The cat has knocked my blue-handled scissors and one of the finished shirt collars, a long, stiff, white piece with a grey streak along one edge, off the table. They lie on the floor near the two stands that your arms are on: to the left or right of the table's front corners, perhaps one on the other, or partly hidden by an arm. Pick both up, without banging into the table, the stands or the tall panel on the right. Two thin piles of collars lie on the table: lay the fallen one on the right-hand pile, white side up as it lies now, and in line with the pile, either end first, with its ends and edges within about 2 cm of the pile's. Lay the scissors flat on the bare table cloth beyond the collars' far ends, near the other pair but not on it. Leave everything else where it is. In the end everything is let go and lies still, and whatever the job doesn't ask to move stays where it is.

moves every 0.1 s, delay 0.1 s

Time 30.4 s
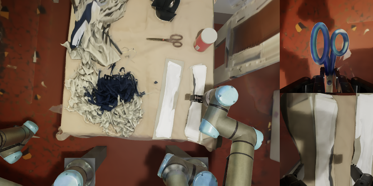C585 R582789264500600500401500515088 L320873219500600500516500599020

L504434503
L508435507
L511436510
L516437514
L519439517
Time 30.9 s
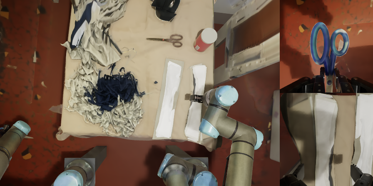C585 R582789264500600500401500515088 L324843221500600500516500599020

L525443521
L529446524
L534451528
L537454530
L540459532
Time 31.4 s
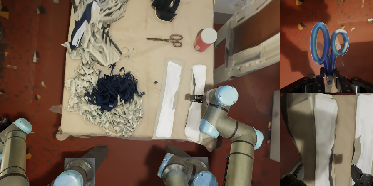C585 R582789264500600500401500515088 L337818231500600500516500599020

L542460532
L543462532
L544461532
L545461531
L546460529
